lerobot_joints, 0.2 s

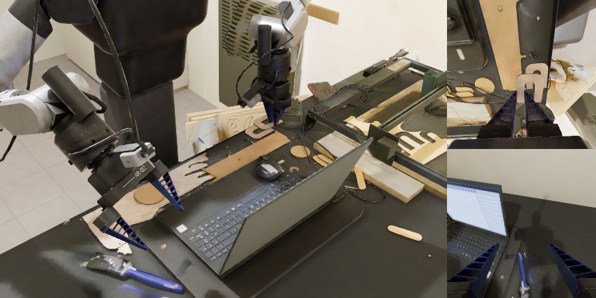R joints 2 -49 -13 -127 -52 61 -85, 435 -319 206, 77 22 -60, 26 -97 -2, 103. L joints -53 78 -79 -135 55 69 108, 214 252 54, 1 0 -100, -99 13 -1, 18. Camera 922 -651 809, -57 56 -60, 70 71 0
{"right_j1.pos": 1.6, "right_j2.pos": -48.5, "right_j3.pos": -13.1, "right_j4.pos": -126.7, "right_j5.pos": -51.9, "right_j6.pos": 61.0, "right_j7.pos": -84.7, "right_grip.pos": 100, "left_j1.pos": -52.9, "left_j2.pos": 77.6, "left_j3.pos": -78.6, "left_j4.pos": -134.5, "left_j5.pos": 55.0, "left_j6.pos": 69.2, "left_j7.pos": 108.1, "left_grip.pos": 17}

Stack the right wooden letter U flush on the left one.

{"right_j1.pos": 1.6, "right_j2.pos": -48.5, "right_j3.pos": -13.1, "right_j4.pos": -126.7, "right_j5.pos": -51.9, "right_j6.pos": 61.0, "right_j7.pos": -84.7, "right_grip.pos": 100, "left_j1.pos": -52.3, "left_j2.pos": 76.8, "left_j3.pos": -79.1, "left_j4.pos": -133.3, "left_j5.pos": 54.5, "left_j6.pos": 69.0, "left_j7.pos": 108.1, "left_grip.pos": 0}
